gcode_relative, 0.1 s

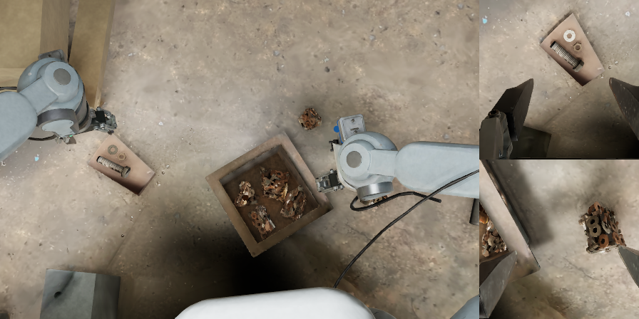R 322 -224 137, 4 -6 -100, 8 -99 6, 90. L 453 274 211, 1 0 -100, 16 -99 0, 69. Camera 107 20 1450, 21 -2 -98, -10 -99 0

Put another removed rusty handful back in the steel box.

T1 G91 G1 X0.2 Y-7.3 Z-0.6 A-0.3 B0.0 C-0.2 S92.3
T2 G91 G1 X0.0 Y0.0 Z0.0 A0.0 B0.0 C0.0 S70.1
